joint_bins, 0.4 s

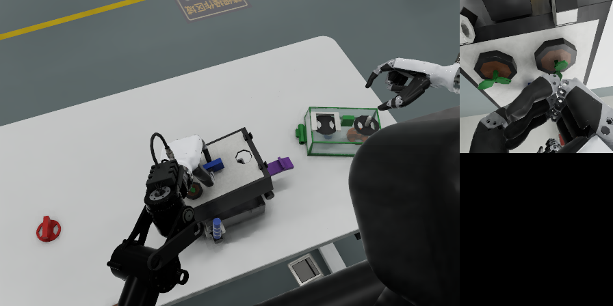R joints 59 -74 6 71 -51 21 23, 437 -354 243, 16 95 -28, 99 -16 0, 54, tips -69 105 189, -74 179 204, -73 119 151, -92 124 140, -112 129 130. L joints -32 -1 -59 -88 118 -33 34, 458 8 165, -4 -70 -71, 98 -17 11, 12, tips 49 119 184, 52 169 194, 53 126 143, 74 131 135, 94 134 126. Camera -26 173 968, 51 -22 -83, -39 -92 0

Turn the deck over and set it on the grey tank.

128 128 128 128 128 128 128 154 128 128 128 128 128 128 128 128 128 128 128 128 128 128 128 126 133 136 131 123 137 128 0 128 128 128 128 128 128 128 128 128 128 128 128 128 128 128
